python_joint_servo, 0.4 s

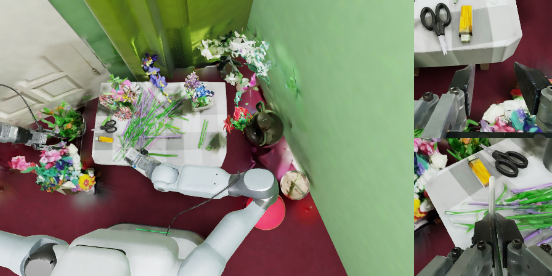R joints 11 57 -79 116 81 -19 25, 374 137 84, 32 67 -67, 90 -44 -1, 6. L joints 136 9 -77 -76 -46 -22 74, 375 399 111, 0 -67 -74, -100 0 0, 39. Camera 267 -216 1441, 15 2 -99, 11 -99 0
right.servo_j([0.183, 0.987, -1.382, 2.026, 1.422, -0.326, 0.441])
right.gripper.move(0.006)
left.servo_j([2.381, 0.161, -1.346, -1.331, -0.800, -0.392, 1.296])
left.gripper.move(0.039)

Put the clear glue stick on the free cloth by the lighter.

right.servo_j([0.207, 1.306, -1.352, 1.640, 1.291, -0.369, 0.046])
right.gripper.move(0.000)
left.gripper.move(0.040)
